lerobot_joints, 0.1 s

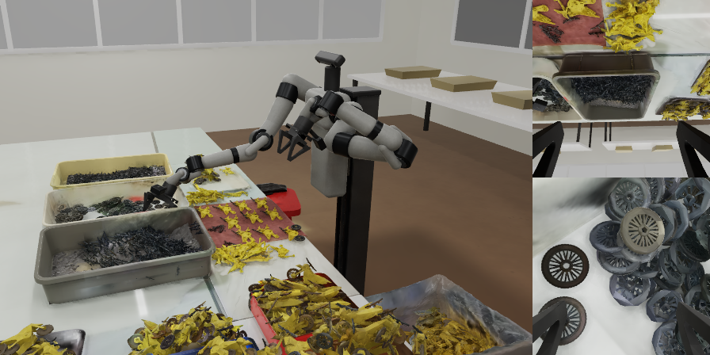R joints -24 -19 14 -56 -67 19 -45, 680 -86 33, 57 26 -78, 72 -62 32, 89. L joints 52 81 115 -139 22 -68 -90, 274 252 337, 56 2 -83, 0 100 2, 89. Camera 854 1709 825, -31 -89 -34, -94 33 0
{"right_j1.pos": -24.3, "right_j2.pos": -18.8, "right_j3.pos": 14.1, "right_j4.pos": -55.6, "right_j5.pos": -66.7, "right_j6.pos": 18.6, "right_j7.pos": -44.8, "right_grip.pos": 99, "left_j1.pos": 52.1, "left_j2.pos": 80.7, "left_j3.pos": 114.9, "left_j4.pos": -138.7, "left_j5.pos": 21.5, "left_j6.pos": -67.8, "left_j7.pos": -90.3, "left_grip.pos": 99}

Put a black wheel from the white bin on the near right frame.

{"right_j1.pos": -24.3, "right_j2.pos": -18.7, "right_j3.pos": 14.5, "right_j4.pos": -54.2, "right_j5.pos": -66.6, "right_j6.pos": 18.3, "right_j7.pos": -43.9, "right_grip.pos": 100, "left_j1.pos": 52.1, "left_j2.pos": 80.7, "left_j3.pos": 114.9, "left_j4.pos": -138.7, "left_j5.pos": 21.5, "left_j6.pos": -67.8, "left_j7.pos": -90.3, "left_grip.pos": 99}
